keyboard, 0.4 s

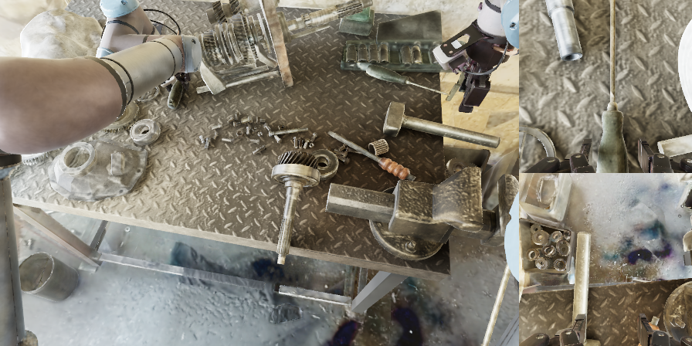R 388 595 533, 4 100 -5, -31 -4 -95, 56. L -293 758 779, 16 98 14, 98 -14 -12, 50. Camera 781, -6 85 53, 100 7 0

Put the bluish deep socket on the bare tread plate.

L> a7 r38 w12 i2 q4 j2
